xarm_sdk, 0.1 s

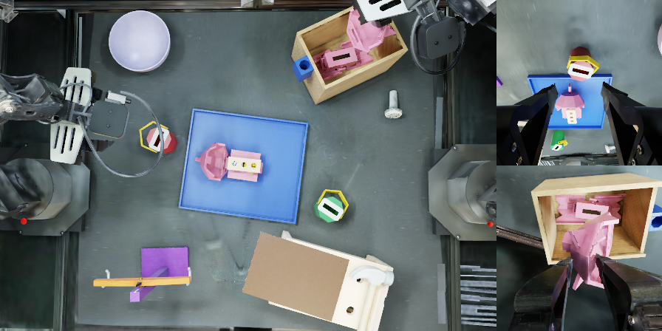R 298 -213 223, 1 1 -100, -40 92 1, 23. L 113 264 182, -4 -26 -96, 99 -14 0, 46. Camera 0 -8 853, 7 3 -100, 1 -100 -3
right.set_servo_cartesian([297.8, -212.8, 222.7, 179.6, 0.7, -156.5])
right.set_gripper_position(318)
left.set_servo_cartesian([113.2, 264.0, 182.3, -179.9, 15.5, 82.0])
left.set_gripper_position(654)

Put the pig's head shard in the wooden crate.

right.set_servo_cartesian([312.8, -219.2, 223.6, 179.9, 1.0, -155.2])
right.set_gripper_position(0)
left.set_servo_cartesian([113.1, 263.9, 182.4, -179.9, 15.4, 81.9])
left.set_gripper_position(641)
